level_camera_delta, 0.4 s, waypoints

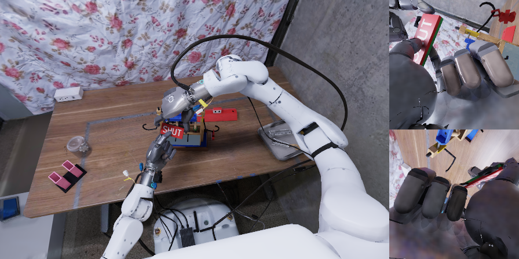R -76 574 415, -8 99 15, 96 12 -24, 90, tips -57 -105 237, -61 -211 243, -20 -140 138, -1 -142 133, 16 -150 128. L -90 593 398, 73 -60 34, 15 62 77, 7, tips -79 153 209, -78 172 214, -43 153 124, -25 150 119, -9 162 112. Camera 878, 0 83 57, 100 0 0

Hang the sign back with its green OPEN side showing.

R505450492499500498503t500500500i500500500m500500500r500500500 L500500500500500500493t500500500i500500500
